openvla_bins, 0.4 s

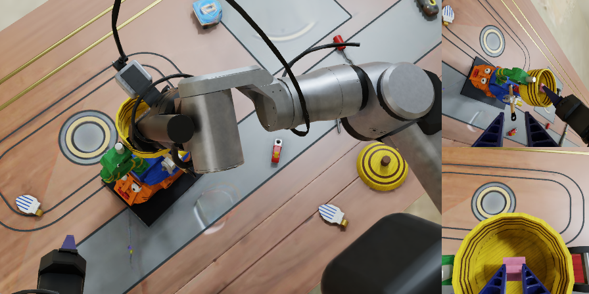R -122 -46 1034, -44 -9 90, 69 -67 27, 16. L -210 137 840, -17 -50 85, 20 -86 -46, 22. Camera 1201, 0 -34 -94

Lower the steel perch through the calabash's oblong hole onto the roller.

127 131 134 120 144 119 30 128 128 128 128 128 128 51
